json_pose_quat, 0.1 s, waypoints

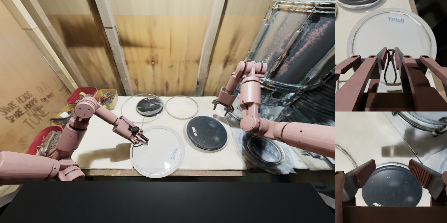R 590 -351 82, 11 -9 -99, -67 -74 -1, 71. L 374 124 65, -8 -60 -80, -99 13 0, 17. Base. Camera 59 1 643, 69 0 -73, 1 -100 0
{"right": {"position": [0.590, -0.351, 0.082], "rotation": [0.021, 0.931, -0.358, 0.066], "gripper": 0.071}, "left": {"position": [0.374, 0.124, 0.065], "rotation": [0.240, 0.625, -0.713, 0.211], "gripper": 0.017}, "base": [0.000, 0.000, 0.000]}

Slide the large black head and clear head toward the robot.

{"right": {"position": [0.590, -0.352, 0.083], "rotation": [0.020, 0.933, -0.354, 0.068], "gripper": 0.072}, "left": {"position": [0.374, 0.154, 0.065], "rotation": [0.234, 0.627, -0.714, 0.207], "gripper": 0.014}}
